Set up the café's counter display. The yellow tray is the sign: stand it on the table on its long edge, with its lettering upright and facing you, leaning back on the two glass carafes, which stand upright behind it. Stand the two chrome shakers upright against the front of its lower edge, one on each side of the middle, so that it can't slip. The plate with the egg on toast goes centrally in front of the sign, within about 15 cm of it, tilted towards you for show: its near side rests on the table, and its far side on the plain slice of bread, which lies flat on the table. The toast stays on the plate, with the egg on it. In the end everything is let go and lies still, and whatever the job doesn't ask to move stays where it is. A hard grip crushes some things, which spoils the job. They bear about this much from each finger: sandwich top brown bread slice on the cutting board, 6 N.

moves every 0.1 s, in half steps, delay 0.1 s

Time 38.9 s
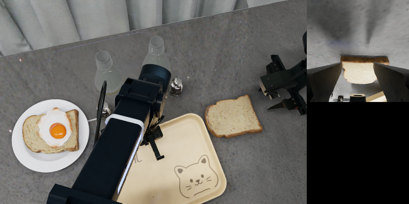C566 R574701344455589488529502404055 L494687320495599513536514408007

R501498492 L490394528543500517493
R499498496 L487390538551500519494
L485388539552500520494
L478384539554502520494
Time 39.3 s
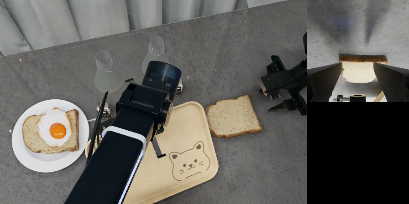C566 R574701343455588487529500404055 L492673322487593533533536412006

L476378540557504519495
L481378551553504518495
L490380560549506517496
L507388568542506512496
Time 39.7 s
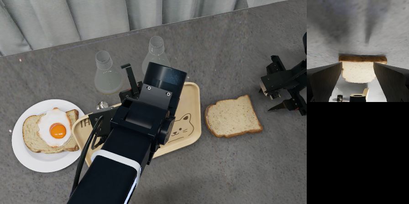C566 R574701343455588487529500404055 L489654329478577560524564427005

L515390575535506510496
L513402582531506508496
L507420580527506509496
L489448583524502510496
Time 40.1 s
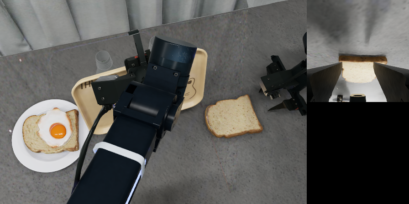C566 R574701343455588487529500404055 L492641341478566572519575437005

L476462589523498508496
L470470578521498507496
L475472563519498506496
L487468538516500503496
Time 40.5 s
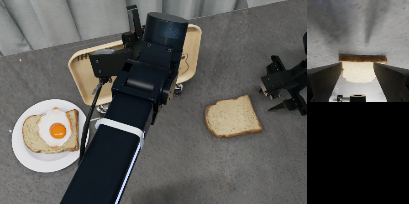C566 R574701343455588487529500404055 L489640355476559577515581443005

L495466521512498502496
L496466511510498501496
L497468508510498501496
L496472507508498501496
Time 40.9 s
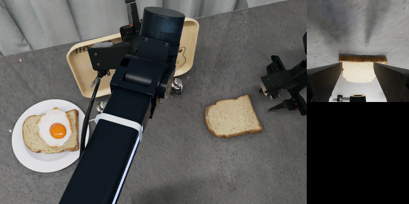C566 R574701343455588486529500404055 L489640357476558578514582444005

L496468507511498499496
L497470508511498499496
L497480503
L499488502
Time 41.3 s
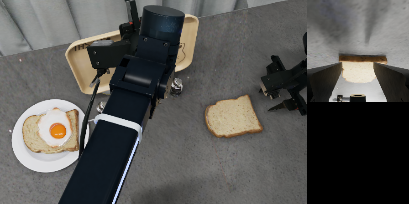C566 R574701343455588486529500404055 L488638358475555580515584447005

L500494500
L500496500
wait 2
R501502484500514500500 L494514511496500499496
R500506468500528500500 L489528521490500499496
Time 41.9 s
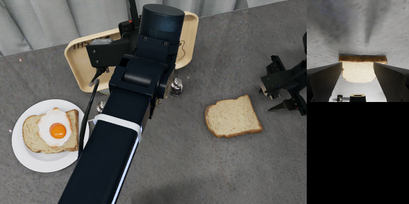C566 R574701342455588486528499404055 L488636359475554581515584448005

R500516481503524499500 L489552520488500498496
R501528503506514500500 L493572508485502499496
R497538503504504501500 L501572503490502499496
R491542501 L503564503495502496496
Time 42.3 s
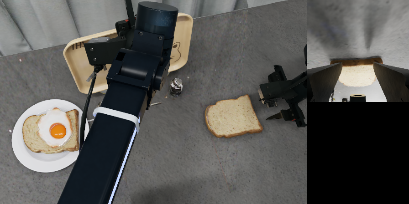C566 R574705338454588491517499401055 L486643361475557578515582445005

R478528497 L501558504495502496496
R463512496 L501552504495500496496
R447500495504498501500 L503544499
R439496494504496501500 L505540491
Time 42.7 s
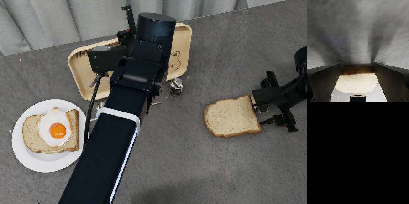C566 R568710337454588490518498402055 L486652362475560576515580442005

R433496492504494501500 L508530484
R434496495 L511510480
R435496493502496501500 L511502485
R435496493502496501500 L508508490
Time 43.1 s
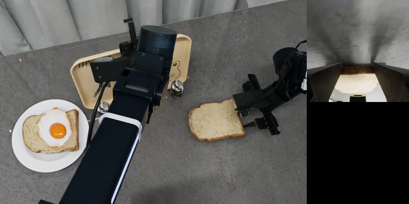C566 R558710335455589489521499402055 L487656359475561576515579441005

R436494491501496503500 L504516495
R436496491501496503500 L503520497
R435496493503496503500 L503514499
R433496492503496503500 L503512499
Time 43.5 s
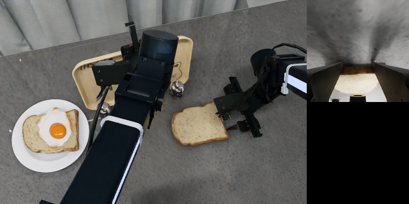C566 R546710332455589487525498403055 L487658358476560576516580442005

R434496490501496503500 L503510497
R434496490502496501500 L503510497
R434494489 L503510497
R434494489 L503510497
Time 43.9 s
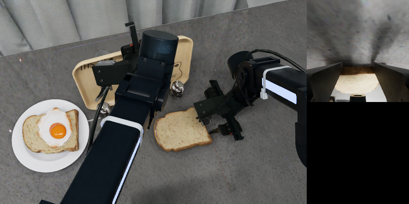C566 R534710330456589485529498404055 L487658358476560576516580442005

R437496487 L501510498
R436496489 L501510498
R440496490 L501508498
R446494492 L501508498
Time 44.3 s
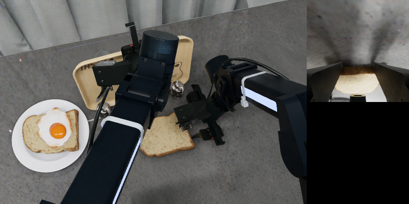C566 R522710327456589485529498404055 L488658358476560576516580443005

R467496497 L501508498
R487496502 L501508498
R500494506 L501506498
R500494506 L501506498
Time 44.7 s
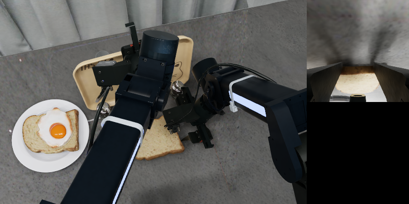C566 R517710325456589485529498404055 L488658358476560576516580443005

R500494506 L501506498
R498494506 L501506498
R499496504 L501506498
L501506498
L501504498
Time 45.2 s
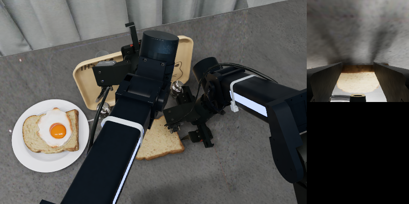C566 R517710326456589486528499404055 L488658358476560577516580443005

L501504498
L501504498
L501504498
L501504498
L501504498
L501504498
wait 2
R515494501 L500504500498502499509
R528488499 L500506500
R546466477 L497506508500502500500
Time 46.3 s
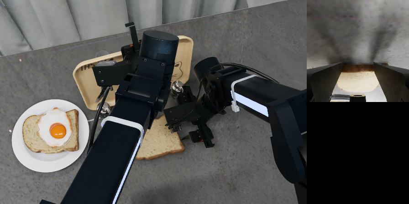C566 R518708326455589487528500404055 L488658358476560577517580443005

R557448456 L496506513502500501500
R551456454500526500500 L494506519504500501500
R539476458499554502500 L493506521504500501500
R532496467499572502508 L493506521503502503500
